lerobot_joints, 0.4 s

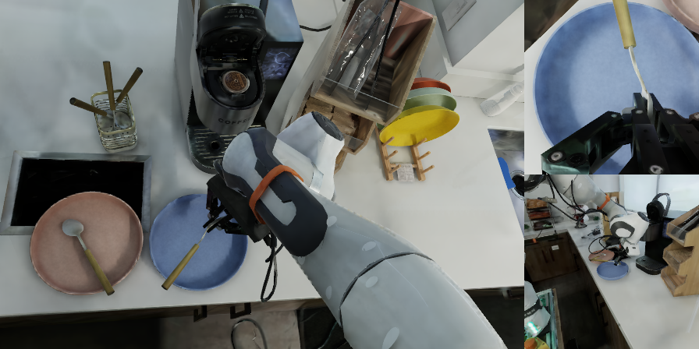R joints -7 14 6 -121 28 117 33, 506 87 72, -23 45 -86, 79 60 10, 9. Camera 300 201 864, 36 -27 -89, -10 -96 25
{"j1.pos": -7.2, "j2.pos": 14.1, "j3.pos": 6.0, "j4.pos": -120.6, "j5.pos": 27.9, "j6.pos": 117.2, "j7.pos": 32.8, "grip.pos": 10}

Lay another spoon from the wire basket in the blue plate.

{"j1.pos": -6.7, "j2.pos": 22.1, "j3.pos": 5.4, "j4.pos": -115.3, "j5.pos": 25.9, "j6.pos": 117.0, "j7.pos": 35.6, "grip.pos": 0}
